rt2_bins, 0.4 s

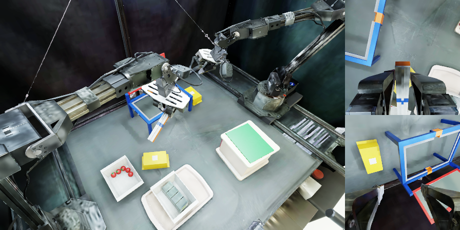R 233 -205 191, 35 43 -83, 0 89 46, 63. L 98 39 213, 6 -14 -99, -94 -35 -1, 19. Camera -246 265 681, 53 -38 -76, -59 -81 0

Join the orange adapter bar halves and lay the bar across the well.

0 138 120 87 83 161 130 0 140 118 120 135 112 74 255
